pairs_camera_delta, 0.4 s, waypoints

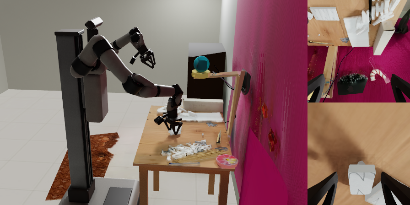R 107 160 1904, 5 93 37, -51 -30 81, 59. L -4 -230 2060, 56 80 22, 10 -33 94, 89. Camera 829, 0 -94 -34

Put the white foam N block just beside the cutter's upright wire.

R: position x=+2 y=-1 z=+2 rotation rx=+0.4 ry=+0.8 rz=-0.4 grip=+1
